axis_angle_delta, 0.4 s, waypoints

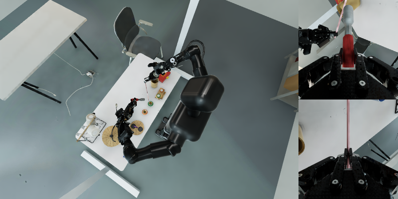R 443 -146 253, 47 33 -82, 36 78 52, 7. L 426 64 279, 26 -90 -35, 51 44 -74, 26. Camera 147 261 1297, 16 -25 -95, -85 -53 0

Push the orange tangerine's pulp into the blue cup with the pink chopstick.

right position: -4.7 -4.3 -4.5; rotation: 0.21 0.70 -0.68 19.2; gripper: 0.0
left position: -0.9 -2.1 0.3; rotation: -0.61 0.76 0.22 20.7; gripper: 0.6
